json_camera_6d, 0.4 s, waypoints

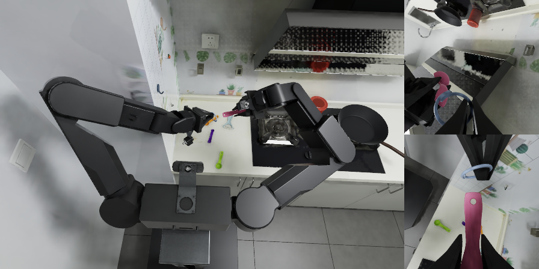R 127 -84 899, -69 26 68, -28 -96 7, 20. L 31 -71 902, 79 -19 59, -60 -46 66, 6. Camera 1271, 1 -51 -86
{"right": {"position": [0.127, -0.084, 0.899], "rotation": [-0.667, 0.142, -0.731, -0.283, -0.956, 0.073], "gripper": 0.020}, "left": {"position": [0.031, -0.071, 0.902], "rotation": [-0.143, 0.868, 0.475, -0.600, -0.457, 0.657], "gripper": 0.006}}

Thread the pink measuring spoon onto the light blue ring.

{"right": {"position": [0.121, -0.073, 0.897], "rotation": [-0.675, 0.150, -0.722, -0.288, -0.955, 0.071], "gripper": 0.015}, "left": {"position": [0.031, -0.071, 0.902], "rotation": [-0.140, 0.867, 0.478, -0.604, -0.457, 0.653], "gripper": 0.000}}
